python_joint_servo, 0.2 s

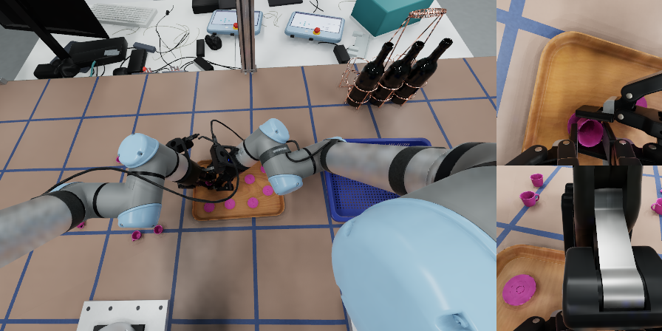R joints 109 -51 104 -149 -44 -86, 468 146 20, -21 71 -68, 96 28 0, 35. L joints -92 -105 -128 -29 74 -20, 465 148 31, 9 -28 -96, 26 -92 29, 28. Camera 225 -13 697, 41 3 -91, -2 -100 -5
right.servo_j([1.910, -0.888, 1.819, -2.599, -0.763, -1.492])
right.gripper.move(0.035)
left.servo_j([-1.612, -1.839, -2.237, -0.508, 1.299, -0.350])
left.gripper.move(0.028)

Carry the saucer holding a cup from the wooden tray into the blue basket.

right.gripper.move(0.026)
left.servo_j([-1.612, -1.848, -2.242, -0.496, 1.299, -0.349])
left.gripper.move(0.017)
